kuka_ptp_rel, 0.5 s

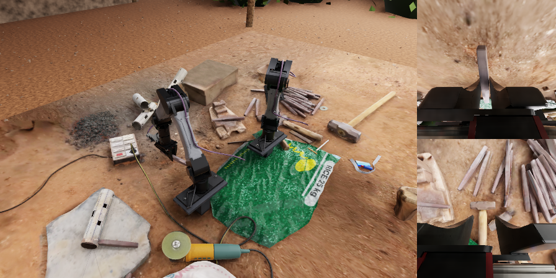R joints -67 74 34 -9 -21 -25, 164 -503 187, 57 -42 -70, -57 -82 3, 54. L joints -14 130 75 -37 1 -21, 326 143 37, -3 0 -100, 11 -99 0, 18. Camera -538 734 966, 56 -56 -61, -71 -71 0

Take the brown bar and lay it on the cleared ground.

R: PTP_REL {A1 0.04, A2 0.17, A3 0.27, A4 1.32, A5 -0.21, A6 0.18}
R: GRIP(54.6)
L: PTP_REL {A1 -0.08, A2 -0.17, A3 -0.15, A4 0.09, A5 -0.05, A6 -0.08}
L: GRIP(0.0)
